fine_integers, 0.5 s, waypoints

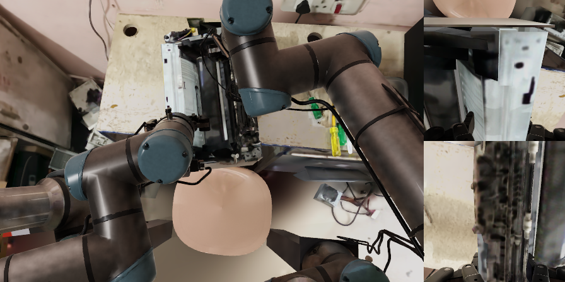R 509 -1 216, 26 1 -96, -18 98 -4, 58. L 343 125 198, 45 10 -89, -18 98 2, 62. Camera 146 15 893, 21 4 -98, 9 -100 -2
50851,-137,21617,-2708,28627,-252,5765,34257,12472,19802,-2288,26611,830,6168

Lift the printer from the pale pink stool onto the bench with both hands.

56272,4538,17795,-7233,27810,410,1750,36555,11152,16255,-6534,25908,1865,2097
